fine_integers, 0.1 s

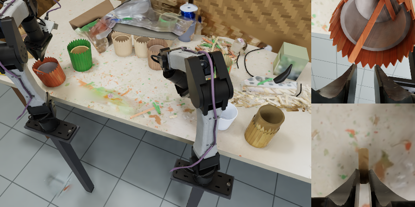R 303 -180 80, 41 -53 -74, -83 -55 -7, 10. L 221 467 156, 16 13 -98, 4 -99 -12, 19. Camera -362 -270 852, 58 21 -79, 34 -94 0
30316,-17998,7976,23616,-13011,9505,972,22051,46715,15591,-30049,-412,-2405,1941

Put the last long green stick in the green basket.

29788,-20104,11409,25868,-10983,9259,0,22091,42740,18311,-30255,2587,-2987,1863
